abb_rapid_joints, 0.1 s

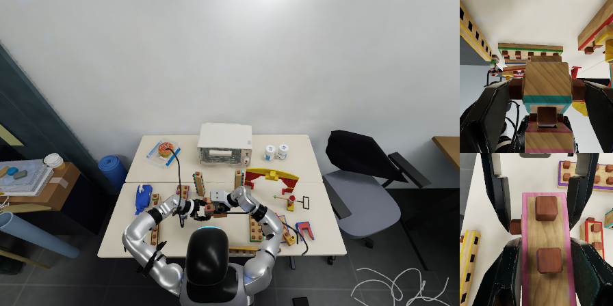R joints -79 -42 34 -5 30 58 69, 284 10 159, -4 70 -71, 100 6 0, 31. L joints -113 72 -109 -4 104 -10 50, 281 42 128, 4 -76 -65, 100 6 0, 57. Camera -111 -44 1030, 63 -2 -78, -2 -100 1
T_ROB_R: MoveAbsJ [-79.2,-41.9,34.3,-4.8,29.6,58.3,69.1], vmax, fine, tool0;
T_ROB_R: g_MoveTo 31.3;
T_ROB_L: MoveAbsJ [-112.5,71.8,-109.1,-3.9,103.9,-9.9,49.8], vmax, fine, tool0;
T_ROB_L: g_MoveTo 57.4;

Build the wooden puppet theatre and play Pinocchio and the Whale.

T_ROB_R: MoveAbsJ [-79.6,-41.2,34.4,-4.7,29.5,58.4,69.0], vmax, fine, tool0;
T_ROB_R: g_MoveTo 17.5;
T_ROB_L: g_MoveTo 44.4;
